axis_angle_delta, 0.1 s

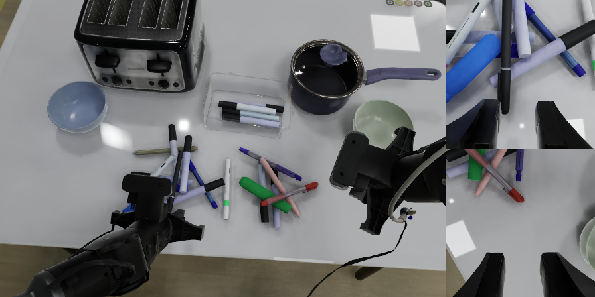R 289 -233 194, 26 7 -96, 90 -38 22, 25. L 257 94 74, 49 -10 -87, -16 -99 3, 24. Camera 111 -14 692, 42 1 -91, 3 -100 0

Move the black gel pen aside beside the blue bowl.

right position: 0.5 -0.3 -1.1; rotation: -0.58 0.79 -0.19 1.9; gripper: 2.5
left position: 0.1 0.7 0.9; rotation: 0.64 -0.67 0.37 1.6; gripper: 2.3
